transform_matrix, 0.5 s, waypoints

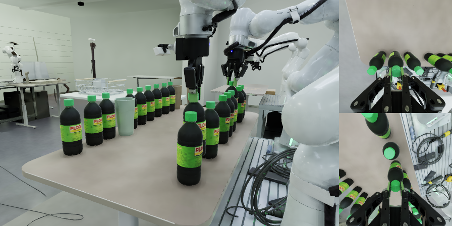R 311 -194 216, 4 10 -99, -93 37 0, 31. L 318 330 216, 0 -3 -100, 9 -100 3, 28. Camera 98 962 315, 42 -88 -22, -90 -43 1
right matrix: -0.368 -0.929 0.041 0.311 -0.924 0.370 0.095 -0.194 -0.103 -0.003 -0.995 0.216; gripper: 0.031
left matrix: 0.996 0.087 -0.001 0.318 0.087 -0.996 -0.034 0.330 -0.004 0.034 -0.999 0.216; gripper: 0.028

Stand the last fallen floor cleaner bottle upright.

right matrix: -0.568 -0.820 0.069 0.296 -0.816 0.572 0.083 -0.196 -0.107 -0.009 -0.994 0.202; gripper: 0.000
left matrix: 0.945 0.318 0.073 0.297 0.321 -0.947 -0.025 0.322 0.062 0.047 -0.997 0.201; gripper: 0.000
